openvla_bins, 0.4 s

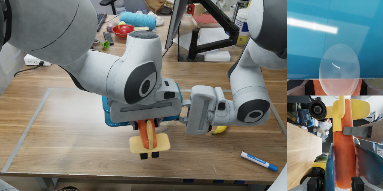R 113 54 800, -100 -1 1, 0 -75 -66, 42. L 7 87 719, 3 80 60, 99 -11 10, 50. Camera 736, 0 -77 -64

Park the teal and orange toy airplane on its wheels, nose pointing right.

147 125 131 169 99 99 255 103 113 150 130 162 155 29
